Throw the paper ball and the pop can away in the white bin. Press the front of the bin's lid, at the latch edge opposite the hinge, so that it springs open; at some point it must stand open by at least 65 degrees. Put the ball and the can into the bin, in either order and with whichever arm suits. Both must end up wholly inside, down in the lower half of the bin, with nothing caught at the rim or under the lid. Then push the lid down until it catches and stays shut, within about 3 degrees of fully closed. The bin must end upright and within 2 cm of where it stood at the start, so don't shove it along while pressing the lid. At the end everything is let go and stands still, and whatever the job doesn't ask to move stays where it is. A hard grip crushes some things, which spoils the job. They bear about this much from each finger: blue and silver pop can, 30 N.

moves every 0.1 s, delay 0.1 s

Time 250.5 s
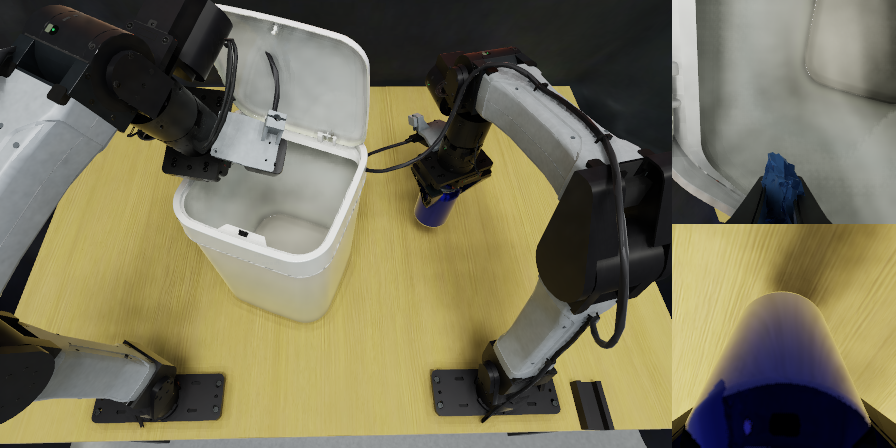C560 R547647346501600496591501541063 L465609335514590540483542411013

L510539495494505503500
L510541496496504503500
L508536496496504503500
L505539496495505503500
L503542499496505503500
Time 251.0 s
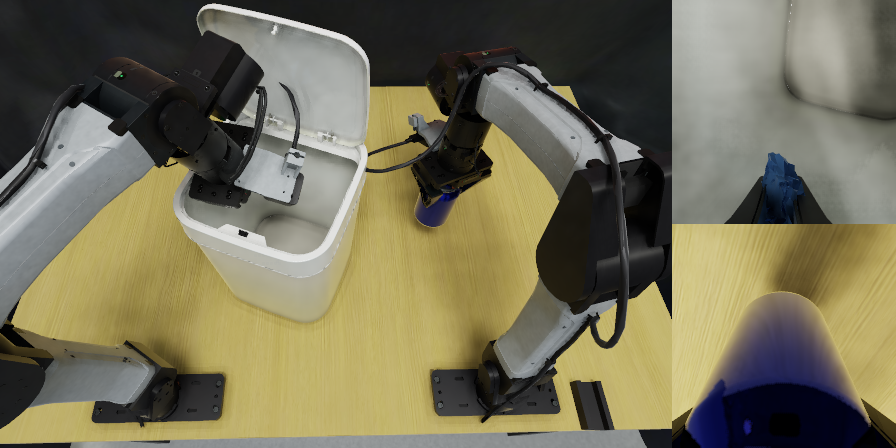C560 R547647346501600496591501541063 L469622334513592536478538410013

L502538497495505503500
L501541497494506503500
L503544499495506501500
L502540497494505501500
L502540495494505500500
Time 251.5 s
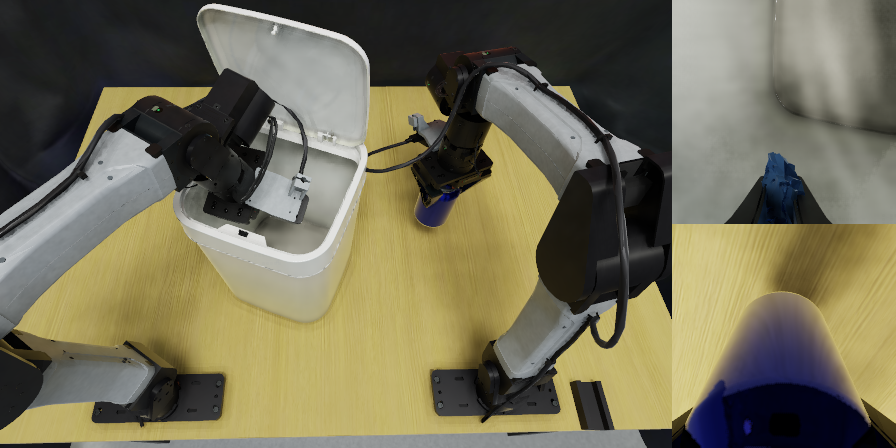C560 R547647346501600496591501541063 L470635335513593534472536411013

L503539498495504499500
L501541496494503499500
L501532495494502500500
L501530495494502500500
L501529496495502499500
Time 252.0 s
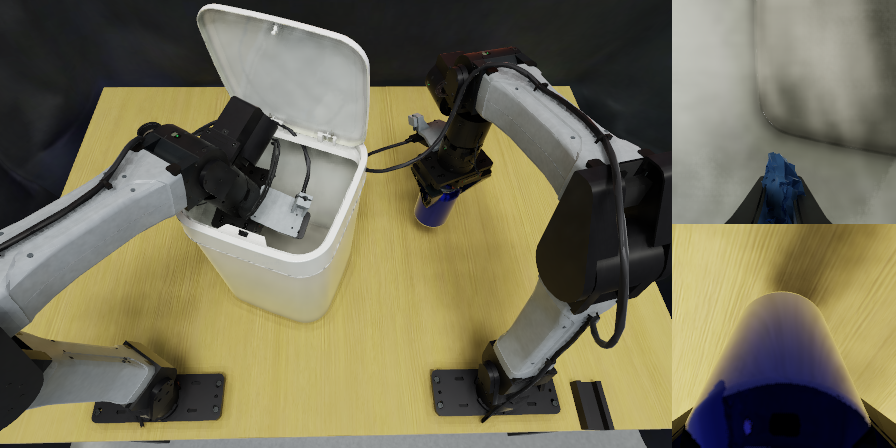C560 R547647346501600496591501541063 L471644336516593533470536412013

L501530494494502500500
L500528493494502500500
L500526494495502500500
L500525494495502500500
L500525494495501500500
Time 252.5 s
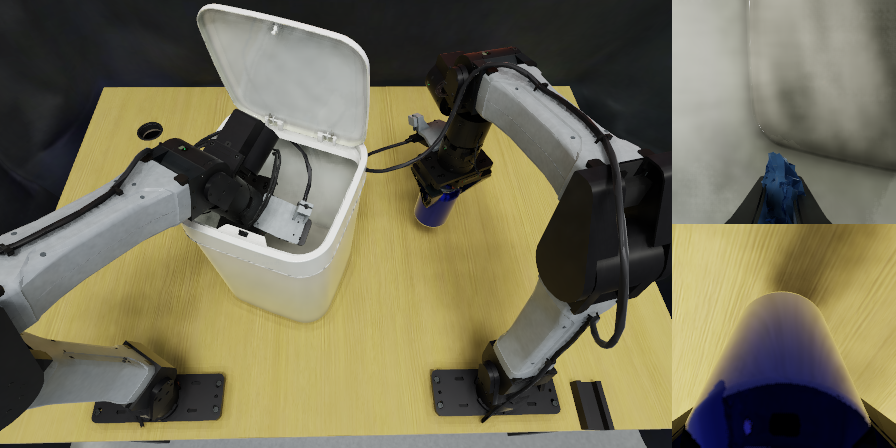C560 R547647346501600496591501541063 L472650336518593533470537412013

L500524495495501500500
L500522494494501500500
L499520494494501501531
L499518494495501501531
L499517495495501501516
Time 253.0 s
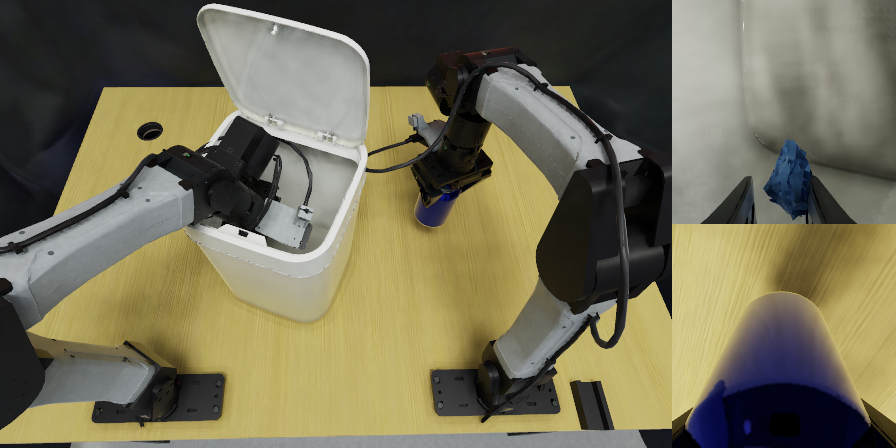C560 R547647346501600496591501541063 L472652335518593532469537412035

L499516495495501501500
L499516495495501501500
L499513495496501500500
L499507497
L500503499
